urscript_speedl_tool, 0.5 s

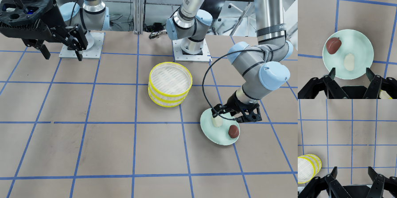R -228 329 319, -4 100 -4, -100 -4 -3, 88. L 389 623 279, 0 100 0, -99 0 -12, 88. Camera 708, 5 87 50, 100 -6 0

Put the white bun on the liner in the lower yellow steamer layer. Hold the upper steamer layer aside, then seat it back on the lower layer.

speedl(in_tool([-0.063, -0.272, 0.170, 0.05, -0.03, 0.00]), a=5) # right
rq_move(0) # right
speedl(in_tool([0.000, -0.001, 0.001, 0.00, 0.00, 0.00]), a=5) # left
rq_move(0) # left
